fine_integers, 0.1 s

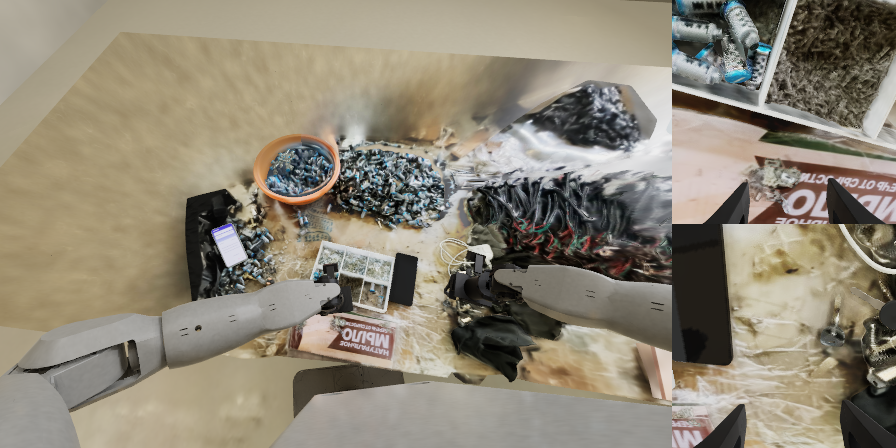R 329 -315 135, 16 13 -98, -34 -92 -18, 50. L 342 29 94, 9 -14 -99, -2 -99 14, 40. Base. Head -6 62. Camera 166 52 931, 47 -5 -88, -11 -99 0
32901,-31464,13458,-29308,5402,-1950,4996,34192,2905,9421,29989,-253,1313,4033,0,0,0,-1038,10813

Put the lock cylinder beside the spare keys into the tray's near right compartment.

32914,-31481,13444,-29307,5412,-1942,5080,35002,5712,9157,30283,525,1517,4082,0,0,-2,-1039,10813
